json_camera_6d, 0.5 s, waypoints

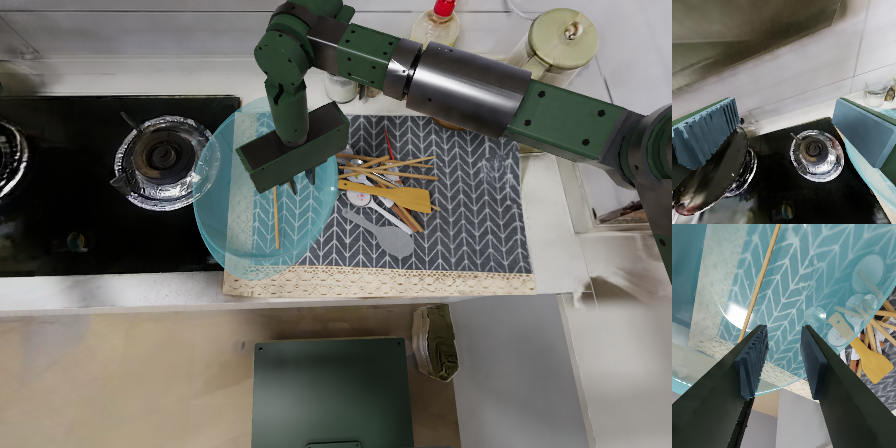R -62 -75 594, -3 29 96, 85 -49 18, 29. L -374 -138 304, -6 -79 61, 94 16 31, 86. Camera 682, 3 -29 -96
{"right": {"position": [-0.062, -0.075, 0.594], "rotation": [-0.518, -0.822, 0.235, 0.854, -0.488, 0.179], "gripper": 0.029}, "left": {"position": [-0.374, -0.138, 0.304], "rotation": [0.340, -0.594, -0.729, 0.938, 0.163, 0.305], "gripper": 0.086}}

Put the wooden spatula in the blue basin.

{"right": {"position": [0.064, -0.092, 0.610], "rotation": [-0.973, -0.225, 0.047, 0.229, -0.928, 0.294], "gripper": 0.030}, "left": {"position": [-0.374, -0.139, 0.304], "rotation": [0.341, -0.593, -0.730, 0.938, 0.163, 0.305], "gripper": 0.086}}
